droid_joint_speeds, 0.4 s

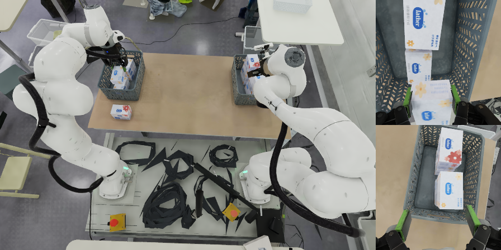R joints 12 -40 -5 -153 -11 142 0, 452 -363 265, 52 1 -86, 24 -96 13, 82. L joints -16 3 16 -112 -5 105 5, 524 396 170, -17 -7 -98, -5 -100 8, 55. Camera -221 -24 1069, 42 2 -91, 4 -100 0

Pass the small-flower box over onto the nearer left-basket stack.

[0.00, 0.33, -0.28, 0.01, 0.19, 0.10, -0.12, 0.00, 0.02, 0.30, -0.02, -0.01, 0.12, 0.18, 0.10, 0.81]
